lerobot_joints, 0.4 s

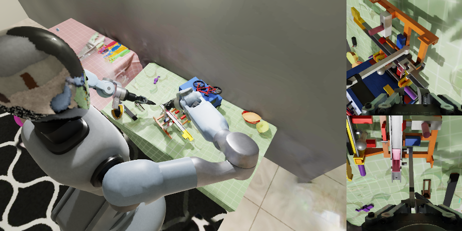R joints 23 58 -75 93 -112 27 20, 467 97 182, 8 66 -75, -99 15 3, 8. L joints -12 -18 92 -104 53 7 -12, 457 186 117, 60 -60 -53, 3 68 -74, 21. Camera -15 -393 1122, 41 36 -84, 67 -75 0
{"right_j1.pos": 23.1, "right_j2.pos": 57.7, "right_j3.pos": -75.3, "right_j4.pos": 93.4, "right_j5.pos": -112.4, "right_j6.pos": 26.8, "right_j7.pos": 20.4, "right_grip.pos": 7, "left_j1.pos": -12.2, "left_j2.pos": -18.4, "left_j3.pos": 91.8, "left_j4.pos": -104.3, "left_j5.pos": 53.1, "left_j6.pos": 7.5, "left_j7.pos": -12.3, "left_grip.pos": 21}

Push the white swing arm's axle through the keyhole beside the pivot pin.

{"right_j1.pos": 23.5, "right_j2.pos": 57.8, "right_j3.pos": -75.9, "right_j4.pos": 92.7, "right_j5.pos": -112.0, "right_j6.pos": 26.1, "right_j7.pos": 19.6, "right_grip.pos": 0, "left_j1.pos": -12.2, "left_j2.pos": -18.4, "left_j3.pos": 91.8, "left_j4.pos": -104.3, "left_j5.pos": 53.1, "left_j6.pos": 7.5, "left_j7.pos": -12.3, "left_grip.pos": 20}
